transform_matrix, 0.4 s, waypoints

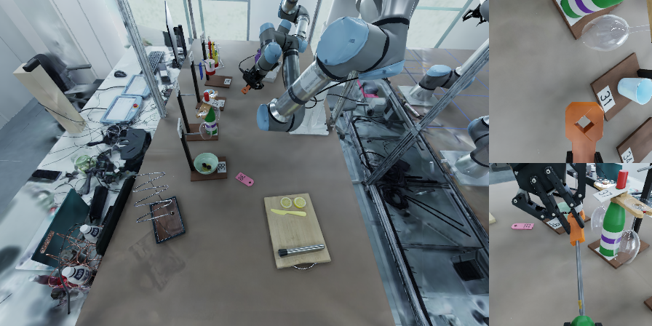R 315 -144 270, 39 66 -64, 86 -51 0, 24. L 401 16 274, 33 -40 -85, 74 -44 50, 22. Camera 403 1107 996, 1 -59 -80, -100 -4 2
right matrix: 0.324 0.861 0.391 0.315 0.549 -0.508 0.664 -0.144 0.770 0.000 -0.638 0.270; gripper: 0.024
left matrix: 0.581 0.743 0.333 0.401 0.800 -0.445 -0.403 0.016 -0.151 0.500 -0.853 0.274; gripper: 0.022

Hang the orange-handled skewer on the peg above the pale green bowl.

right matrix: 0.324 0.861 0.391 0.318 0.549 -0.508 0.664 -0.139 0.770 -0.001 -0.638 0.270; gripper: 0.001
left matrix: 0.579 0.744 0.333 0.402 0.801 -0.443 -0.402 0.016 -0.152 0.499 -0.853 0.275; gripper: 0.000
